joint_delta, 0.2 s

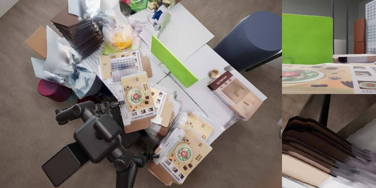R joints 60 -41 1 -133 14 59 -17, 142 -453 14, 51 -49 -71, 51 -49 71, 88. L joints 55 23 -7 -125 -86 -3 27, 237 143 151, 91 -41 -1, 0 1 -100, 41. Camera 253 -105 1484, 13 14 -98, 75 -66 0

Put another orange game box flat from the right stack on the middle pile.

R511508509499503496491498 L500500500500500500500501
